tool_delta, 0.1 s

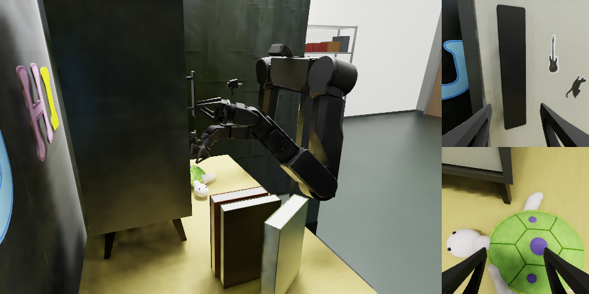R -133 509 1218, -58 72 -38, -53 2 85, 68. L -66 166 838, -98 -22 -3, -3 1 100, 55. Camera 651, 0 34 94, 100 0 0

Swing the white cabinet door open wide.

R491508487508515490486 L494498516501499500499
